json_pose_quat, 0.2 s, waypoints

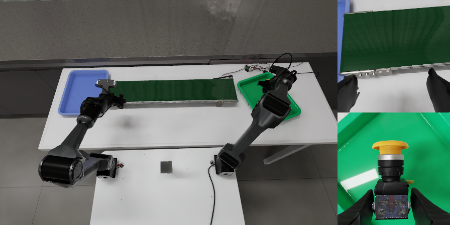R 371 -561 98, 35 -14 -93, -34 -94 1, 37. L 292 239 181, 62 -5 -79, -9 -100 -1, 69. Camera -189 -20 946, 46 0 -89, -3 -100 -1
{"right": {"position": [0.371, -0.561, 0.098], "rotation": [0.037, 0.967, -0.169, 0.187], "gripper": 0.037}, "left": {"position": [0.292, 0.239, 0.181], "rotation": [0.012, 0.944, -0.043, 0.328], "gripper": 0.069}}

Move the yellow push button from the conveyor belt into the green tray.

{"right": {"position": [0.377, -0.571, 0.051], "rotation": [0.027, 0.964, -0.174, 0.199], "gripper": 0.000}, "left": {"gripper": 0.070}}
